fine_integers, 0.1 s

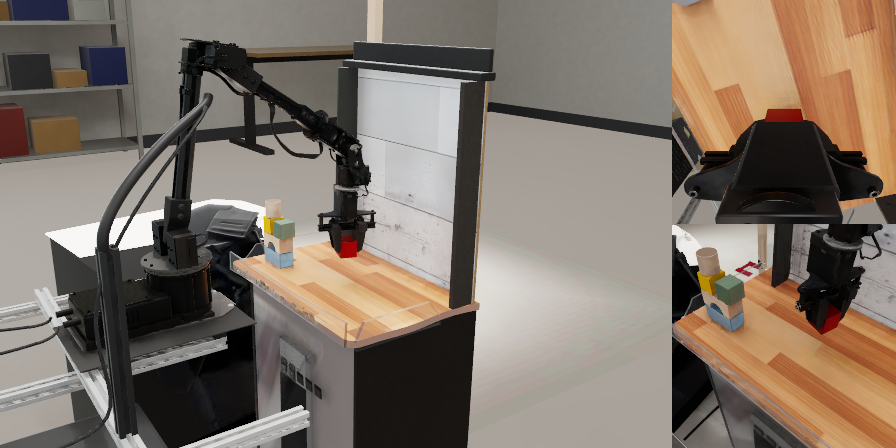R 293 -19 74, -2 0 -100, 95 -32 -2, 28. Camera -335 -896 445, 54 79 -30, 82 -57 0
29284,-1928,7420,-25467,-18208,303,2820

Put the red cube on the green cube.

28109,1380,9184,-25050,-18930,324,0
